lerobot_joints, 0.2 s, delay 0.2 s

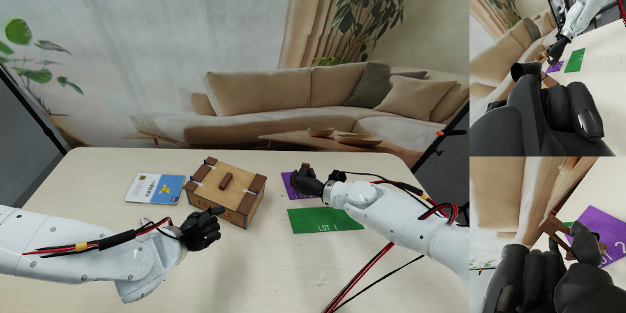R joints -40 -42 10 -63 -131 13 -23, 612 -262 99, 81 -24 -54, -31 -95 -4, 38, tips -11 -127 196, -10 -175 193, -20 -127 109, -5 -129 101, 11 -125 93. L joints 1 -43 44 -128 -136 -40 25, 393 32 230, 79 -54 29, 8 -38 -92, 0, tips -6 139 178, -19 143 176, -33 122 110, -15 126 104, -3 128 97. Camera 82 -11 704, 72 1 -70, 0 -100 -1
{"right_j1.pos": -40.4, "right_j2.pos": -41.7, "right_j3.pos": 9.8, "right_j4.pos": -63.4, "right_j5.pos": -131.0, "right_j6.pos": 13.0, "right_j7.pos": -23.3, "right_grip.pos": 40, "right_thumb_x.pos": -10.5, "right_thumb_y.pos": -126.8, "right_thumb_z.pos": 196.2, "right_index_x.pos": -9.8, "right_index_y.pos": -175.4, "right_index_z.pos": 193.3, "right_middle_x.pos": -19.7, "right_middle_y.pos": -127.0, "right_middle_z.pos": 109.4, "right_ring_x.pos": -4.9, "right_ring_y.pos": -129.3, "right_ring_z.pos": 101.3, "right_little_x.pos": 11.0, "right_little_y.pos": -124.5, "right_little_z.pos": 92.5, "left_j1.pos": 0.6, "left_j2.pos": -42.6, "left_j3.pos": 44.0, "left_j4.pos": -128.0, "left_j5.pos": -136.3, "left_j6.pos": -40.5, "left_j7.pos": 24.9, "left_grip.pos": 0, "left_thumb_x.pos": -5.9, "left_thumb_y.pos": 138.7, "left_thumb_z.pos": 177.7, "left_index_x.pos": -19.2, "left_index_y.pos": 143.3, "left_index_z.pos": 176.1, "left_middle_x.pos": -33.4, "left_middle_y.pos": 122.1, "left_middle_z.pos": 109.8, "left_ring_x.pos": -14.8, "left_ring_y.pos": 125.9, "left_ring_z.pos": 104.4, "left_little_x.pos": -2.9, "left_little_y.pos": 128.2, "left_little_z.pos": 97.2}

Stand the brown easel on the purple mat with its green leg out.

{"right_j1.pos": -40.7, "right_j2.pos": -42.9, "right_j3.pos": 9.4, "right_j4.pos": -60.9, "right_j5.pos": -131.2, "right_j6.pos": 13.9, "right_j7.pos": -23.8, "right_grip.pos": 26, "right_thumb_x.pos": -10.7, "right_thumb_y.pos": -126.9, "right_thumb_z.pos": 196.2, "right_index_x.pos": -9.9, "right_index_y.pos": -175.6, "right_index_z.pos": 193.4, "right_middle_x.pos": -19.7, "right_middle_y.pos": -127.1, "right_middle_z.pos": 109.4, "right_ring_x.pos": -5.0, "right_ring_y.pos": -129.3, "right_ring_z.pos": 101.2, "right_little_x.pos": 10.9, "right_little_y.pos": -124.6, "right_little_z.pos": 92.5, "left_j1.pos": 1.2, "left_j2.pos": -42.2, "left_j3.pos": 43.3, "left_j4.pos": -128.0, "left_j5.pos": -136.0, "left_j6.pos": -40.2, "left_j7.pos": 25.3, "left_grip.pos": 0, "left_thumb_x.pos": -6.0, "left_thumb_y.pos": 138.9, "left_thumb_z.pos": 177.6, "left_index_x.pos": -19.2, "left_index_y.pos": 143.4, "left_index_z.pos": 176.2, "left_middle_x.pos": -33.5, "left_middle_y.pos": 122.1, "left_middle_z.pos": 109.8, "left_ring_x.pos": -14.8, "left_ring_y.pos": 125.9, "left_ring_z.pos": 104.4, "left_little_x.pos": -2.9, "left_little_y.pos": 128.2, "left_little_z.pos": 97.2}
